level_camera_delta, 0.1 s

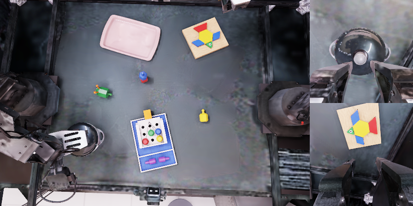R 202 506 377, 0 100 1, -23 0 97, 33. L -255 604 -22, -1 100 1, -97 -1 -23, 33. Camera 708, 0 99 15, 100 0 0

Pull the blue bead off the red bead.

R500500500500500500499 L521452515492491488517
